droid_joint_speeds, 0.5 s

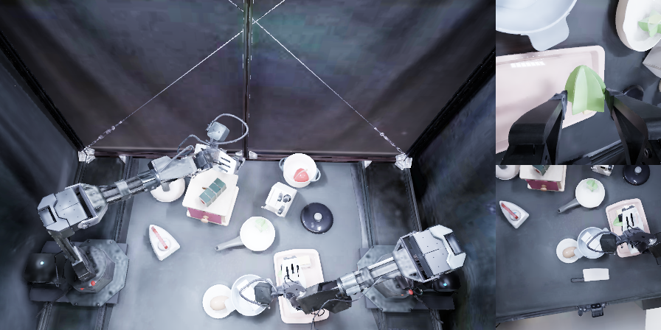R joints 18 4 30 -32 63 25, -5 -137 89, 47 10 -88, 86 16 48, 39. L joints 36 10 12 22 21 -45, 342 39 184, 54 -53 -66, 52 82 -24, 66. Camera -220 1 1242, 45 -1 -89, 2 -100 2

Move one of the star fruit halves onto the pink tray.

[0.25, 0.01, 0.02, 0.14, 0.12, 0.35, 1.00, 0.00, 0.00, 0.00, 0.00, 0.00, 0.00, 0.00]
